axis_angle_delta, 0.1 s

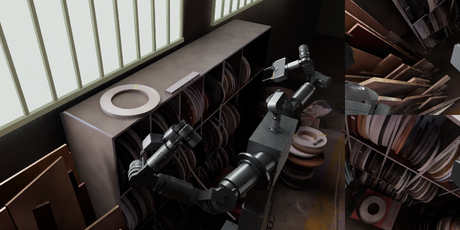R 261 -608 582, 81 -1 -59, 27 -88 39, 96. L 463 499 561, 57 0 -82, -53 -77 -36, 96. Base. Camera -260 1407 1587, 45 -69 -56, -84 -55 0

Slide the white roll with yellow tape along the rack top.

base: 0.9 -0.5 0.0
